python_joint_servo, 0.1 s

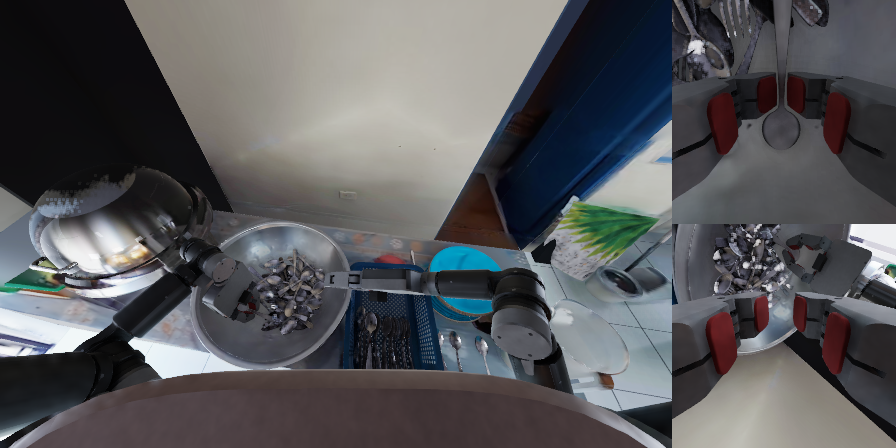R joints -99 105 -145 132 -1 -89 43, 362 9 292, 31 72 -62, -19 68 70, 34. L joints -105 -95 122 -73 -8 88 76, 370 318 13, -2 -6 -100, -94 35 0, 15. Torso joints 227. Base. Head 0 50. Camera 78 0 892, 63 0 -77, 0 -100 0
right.servo_j([-1.729, 1.832, -2.538, 2.303, -0.020, -1.549, 0.743])
right.gripper.move(0.034)
left.servo_j([-1.831, -1.652, 2.134, -1.280, -0.137, 1.532, 1.332])
left.gripper.move(0.015)
torso.move(0.227)
base.move(0.000, 0.000, 0.000)
head.move(0.000, 0.878)

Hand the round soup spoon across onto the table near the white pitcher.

right.gripper.move(0.032)
left.gripper.move(0.007)
base.move(0.000, 0.000, 0.001)
